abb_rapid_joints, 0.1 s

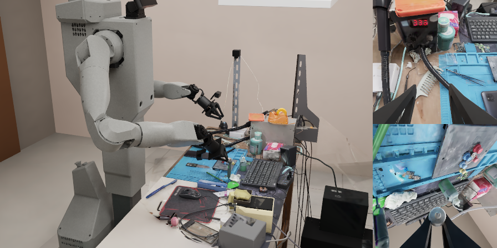R joints -39 -45 74 103 78 15 32, 548 -24 89, 49 49 -72, -20 87 46, 13. L joints -34 28 9 -130 35 40 -12, 418 333 165, 81 -3 -58, -3 -100 0, 44. Camera 975 -1712 894, -33 88 -34, 94 35 0
T_ROB_R: MoveAbsJ [-38.9,-45.1,73.7,103.0,77.7,15.1,31.7], vmax, fine, tool0;
T_ROB_R: g_MoveTo 12.7;
T_ROB_L: MoveAbsJ [-34.4,28.2,9.0,-129.9,35.3,40.1,-12.1], vmax, fine, tool0;
T_ROB_L: g_MoveTo 43.7;

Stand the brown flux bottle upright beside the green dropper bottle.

T_ROB_R: MoveAbsJ [-31.8,-43.3,66.4,103.2,59.3,3.7,36.8], vmax, fine, tool0;
T_ROB_R: g_MoveTo 7.5;
T_ROB_L: g_MoveTo 43.5;
